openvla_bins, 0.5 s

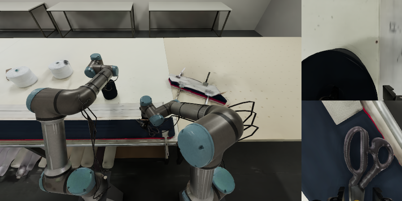R -27 202 1025, 0 66 75, -52 64 -56, 46. L -401 -115 1173, 0 66 75, 5 75 -66, 71. Camera 940, 0 -66 -75

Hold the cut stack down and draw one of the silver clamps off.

131 95 95 128 128 129 135 130 103 99 128 128 127 209
